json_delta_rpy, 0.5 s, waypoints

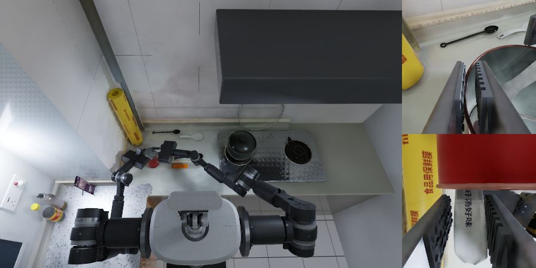R 543 270 156, 26 93 -26, -96 27 0, 23. L 550 329 136, 80 -38 -46, -42 -91 0, 8. Camera -130 -2 1444, 52 -3 -85, -2 -100 2

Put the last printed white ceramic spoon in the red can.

{"right": {"position": {"x": -10.9, "y": -21.4, "z": 43.3}, "rotation": {"roll": 0.1, "pitch": 0.2, "yaw": -0.2}}, "left": {"position": {"x": 0.0, "y": 0.0, "z": -0.1}, "grip": 0.02}}
